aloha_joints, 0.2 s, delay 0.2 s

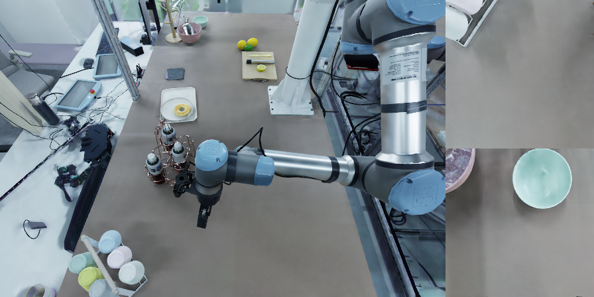R joints 95 -90 92 -97 129 -4, 476 -883 238, -1 -9 -100, -5 -99 9, 87. L joints -93 -81 -103 -92 -130 7, 451 844 272, 12 10 -99, -16 -98 -12, 88. Camera 382 1117 1027, 2 -58 -81, -100 -3 0
[-1.631, -1.422, -1.806, -1.602, -2.264, 0.121, 1.00, 1.663, -1.569, 1.598, -1.685, 2.259, -0.075, 1.00]

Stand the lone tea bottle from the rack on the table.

[-1.421, -1.412, -1.911, -1.914, -2.246, -0.276, 0.86, 1.663, -1.569, 1.598, -1.685, 2.259, -0.075, 1.00]
